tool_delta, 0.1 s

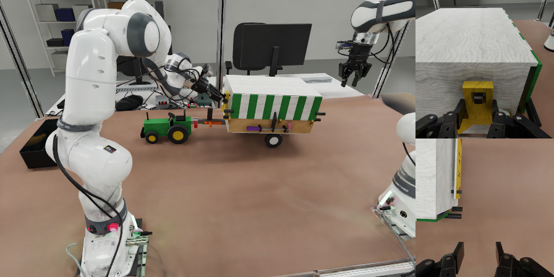R 632 360 1035, 0 100 0, 99 0 15, 46. L 85 464 1102, 85 53 6, 8 -1 -100, 38. Camera 723, 0 53 85, 100 -1 0

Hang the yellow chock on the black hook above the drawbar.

R500500500500500500499 L496501502500500501462
